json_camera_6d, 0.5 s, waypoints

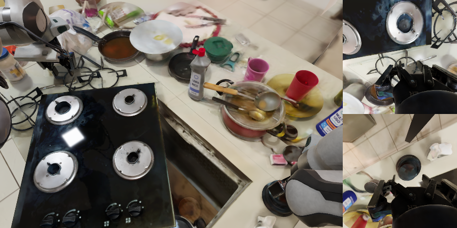R 351 229 672, 1 56 83, -95 26 -17, 88. L -422 -160 863, 1 57 82, -100 -1 2, 58. Camera 748, 0 -55 -84
{"right": {"position": [0.351, 0.229, 0.672], "rotation": [0.313, 0.787, -0.532, -0.950, 0.264, -0.169], "gripper": 0.088}, "left": {"position": [-0.422, -0.160, 0.863], "rotation": [-0.024, 0.824, -0.566, -1.000, -0.015, 0.021], "gripper": 0.058}}

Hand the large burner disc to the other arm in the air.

{"right": {"position": [0.353, 0.245, 0.692], "rotation": [0.317, 0.779, -0.541, -0.948, 0.268, -0.170], "gripper": 0.088}, "left": {"position": [-0.423, -0.134, 0.913], "rotation": [-0.024, 0.838, -0.545, -1.000, -0.017, 0.018], "gripper": 0.030}}
